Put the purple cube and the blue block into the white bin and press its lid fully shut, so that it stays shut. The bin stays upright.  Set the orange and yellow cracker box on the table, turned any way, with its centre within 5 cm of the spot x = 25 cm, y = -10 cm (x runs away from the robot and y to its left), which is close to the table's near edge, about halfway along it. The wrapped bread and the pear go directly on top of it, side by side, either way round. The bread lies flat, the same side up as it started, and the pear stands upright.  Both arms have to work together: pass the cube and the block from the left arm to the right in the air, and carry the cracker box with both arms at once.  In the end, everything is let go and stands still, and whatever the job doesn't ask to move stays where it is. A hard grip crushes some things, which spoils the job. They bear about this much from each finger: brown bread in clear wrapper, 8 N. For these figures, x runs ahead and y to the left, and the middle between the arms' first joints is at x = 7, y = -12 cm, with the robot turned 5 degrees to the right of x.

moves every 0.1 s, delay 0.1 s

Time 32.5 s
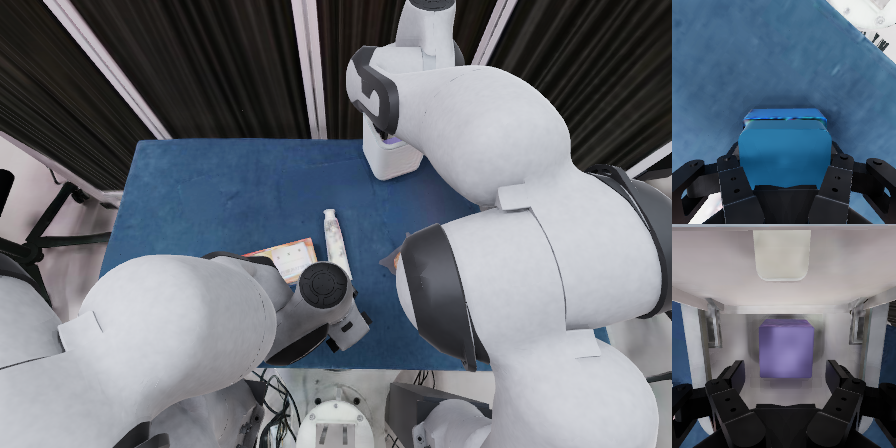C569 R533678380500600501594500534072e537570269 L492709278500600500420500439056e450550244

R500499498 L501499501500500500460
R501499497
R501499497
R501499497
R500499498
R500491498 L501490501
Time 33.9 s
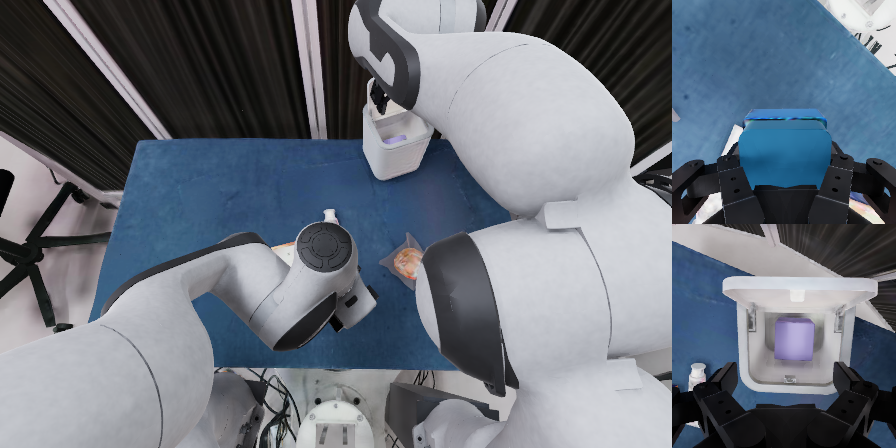C569 R530655381495600500593504536085e541565264 L492685285500600500423500437056e432548221

R504475484498504503500 L503457494492497484490
R501477481498505507500 L506461496491497484490
R497479476497506513500 L511460502490496481490
R493481472496507519500 L515457505489495478490e475507488
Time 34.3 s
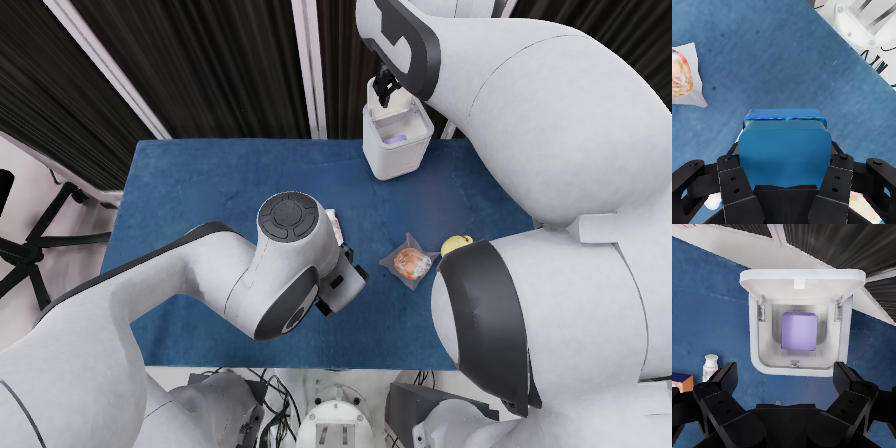C569 R530648378490600498594510534085e543562261 L492674288511599496427505431056e422549213

R492485468496506520500 L518454510489494476490e478506493
R492488465496505520500 L518451512489495476490
R493491468497503516500 L515456510491496479490
R492492467497503516500 L512455510491497479490
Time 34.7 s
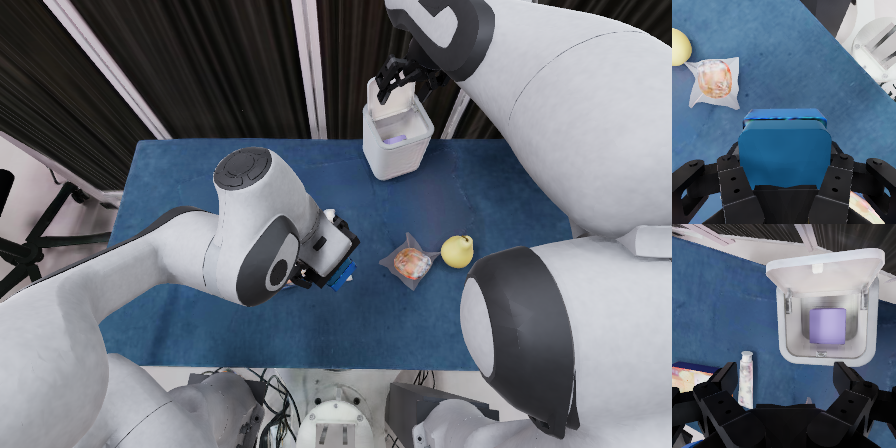C569 R528644374473596496592527529085e547560258 L494665294527596490435511425056e419550213

R490492466497503517500 L511453510491497479490
R492493469497503515500 L510457507492498481490
R492492466497504516500 L509457507492498480490
R491491463496505519500 L509458506492498479490
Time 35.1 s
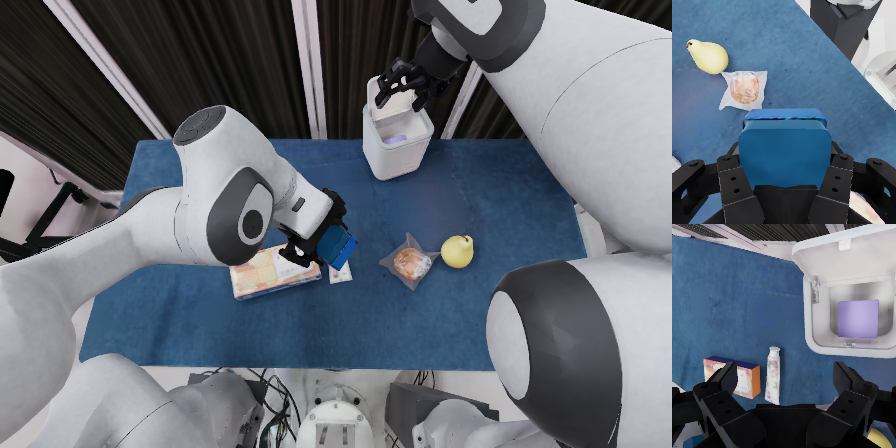C569 R525641367455589494586545525085e551557254 L495654302543589486444514418056e416550215

R489489460496505521500 L506455508491497476490
R490489458496505522500 L504451511491495474490
R494492466497504515500 L505459506493497478490
R493493466497504515500 L504457507493497478490
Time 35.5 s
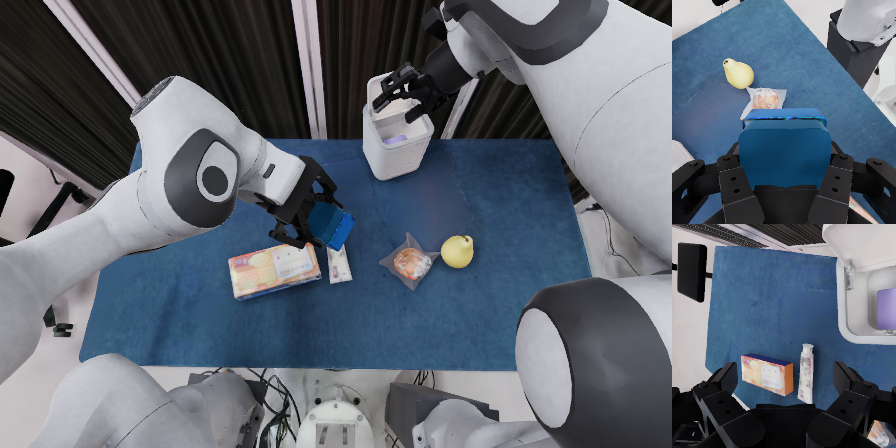C569 R521638360436577493575563520085e554554249 L493644308558580483453516413056e414550216

R491492466496504516500 L505454508493497477490
R491494469496503514500 L506458506494498479490
R493495468496503514500 L503455510494498478490
R492494467496504516500 L501453512493497476490
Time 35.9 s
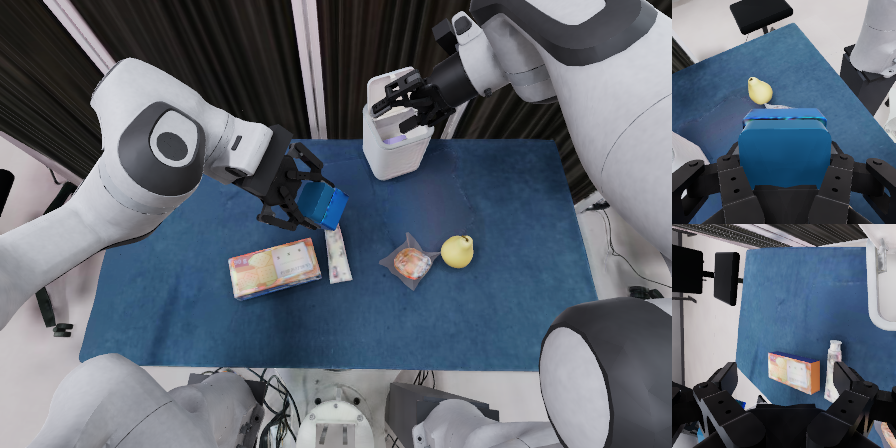C569 R518635354425566493564575516085e556553245 L491635313570569483463516408056e412551217

R493495469497504514500 L502457510494498478490
R493494465496504516500 L501457514494497476490
R491492462495504518500 L501456516493496474490
R490490459495505521500 L502458517493495473490
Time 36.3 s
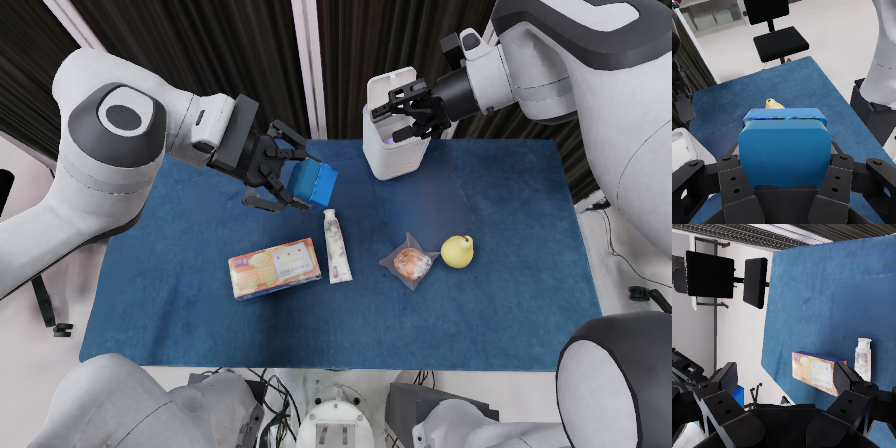C569 R515632348415552494551585513085e558552243 L488625318582555485473514405056e410551218

R490490457495505522500 L501461518492494472490
R490491457494506522500 L503467516494495474490
R490491457494505522500 L505472514495496476490
R490492459494505521500 L506482512496496477490
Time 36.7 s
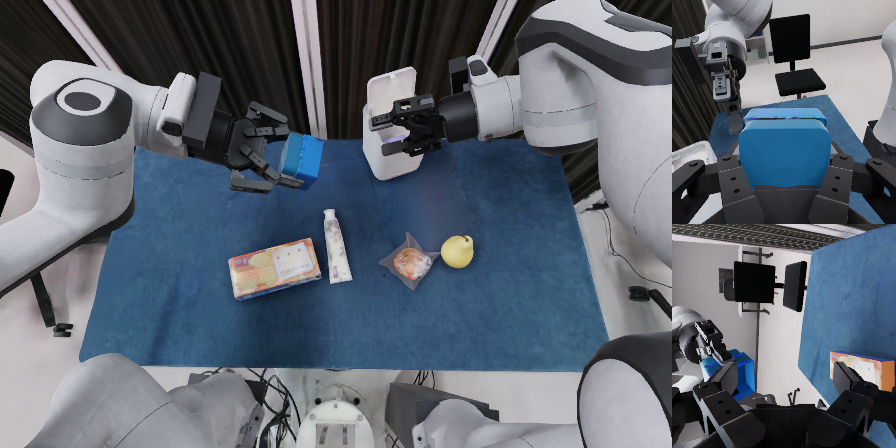C569 R512628340405530496530595508085e559551239 L484618324593536490486508401056e409551221

R490493461494505520500 L506491511496496476490
R489494466495504517500 L508505507496495476490
R488496469495504514500 L510515503496495477490
R491498475496503510500 L512514499498497481490
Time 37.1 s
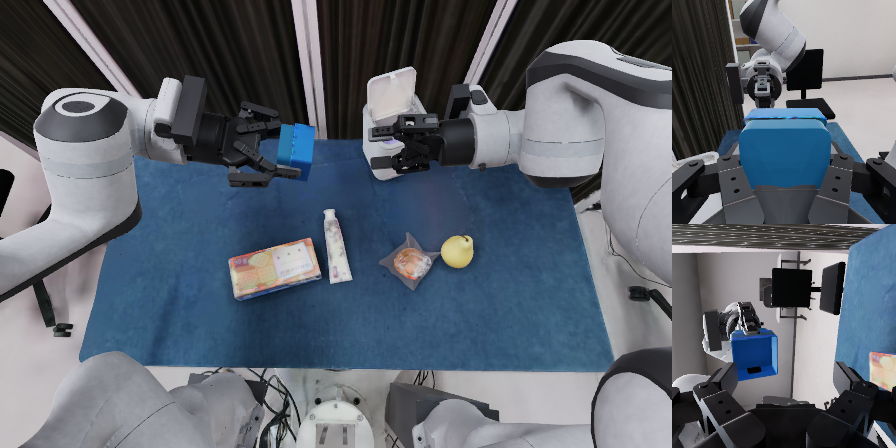C569 R508626333400510499510599504085e560550237 L483619328598520495494502400056e411550226

R488498477496502507500 L516510498499497483490
R486498478496501505500 L519504499500497484490
R486499480497501504500 L518497500502497485490
R485500481497501502500 L519494499503499488490
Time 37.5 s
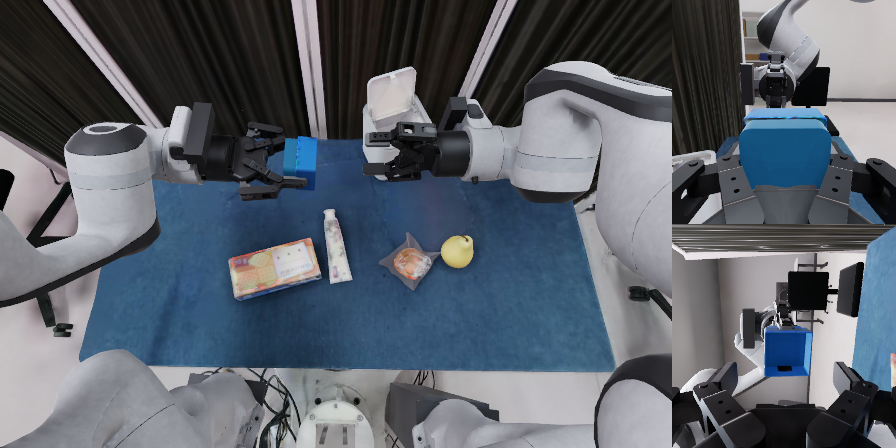C569 R506624330400501501501600502085e560550236 L485626328599510498498497400056e415549233

R485501482 L518491499504499490490
R485502483 L518488499504499491490
R486503484 L519487499504499491490
R488504486 L518488499504499491490
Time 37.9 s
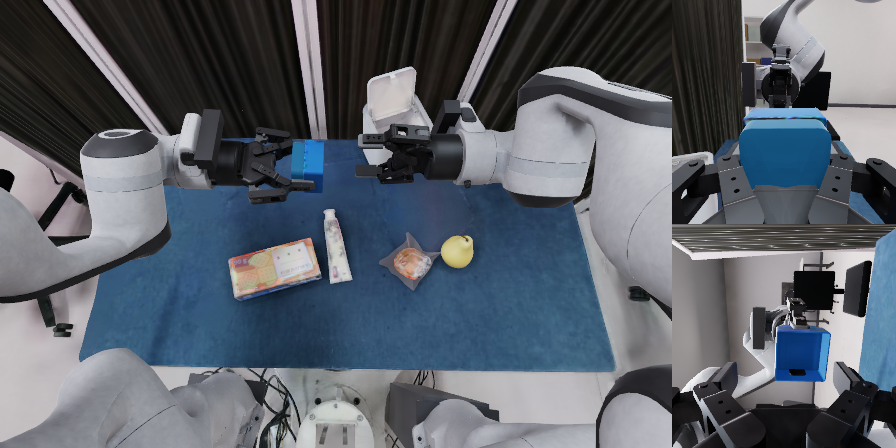C569 R503623329400499501499600502085e560550235 L488628328600507498499496400056e417549236

R488505487497500498500 L518488499505499492490
R487505487497500498500 L519489499505499492490
R489505487497501498500 L518489500505499493490
R491506488497501498500 L516489500504499493490
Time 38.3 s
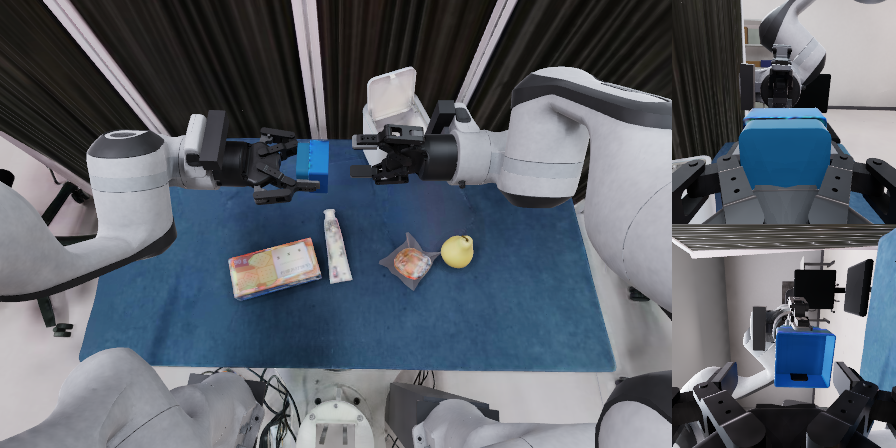C569 R501623329400499500499600502085e560549235 L490628328600506498498496400056e417549236

R493506488497501498500 L514489500504499493490
R495505487497501498500 L512488500504499493490
R495505487497501498500 L512488500504499493490
R495505487497501498500 L512488500505499493490
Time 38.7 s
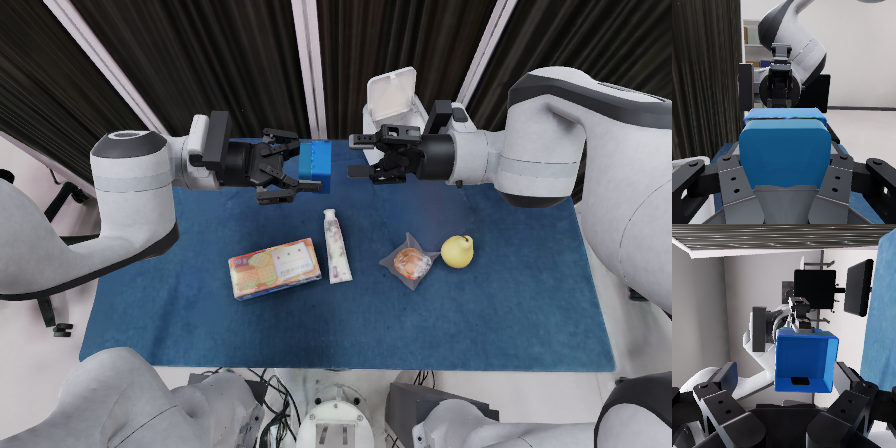C569 R500623329400499500499600502085e560549235 L491628328600506498498496400056e418549237

R496504488 L510489499504499494490
R498502491 L507492498502500495490
R500499496 L502494499501500497490
L500496500
